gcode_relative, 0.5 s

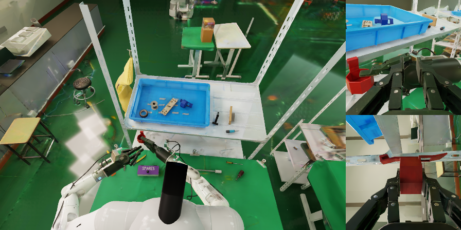R 535 208 235, 60 80 -2, -2 -1 -100, 31. L 418 195 313, 65 -76 2, -76 -65 6, 19. Camera -117 1 1281, 65 1 -76, 4 -100 3

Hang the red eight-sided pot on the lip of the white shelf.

T1 G91 G1 X20.8 Y-0.7 Z2.2 A0.8 B0.2 C0.8 S0.0
T2 G91 G1 X0.0 Y0.0 Z0.0 A0.0 B0.0 C0.0 S19.6
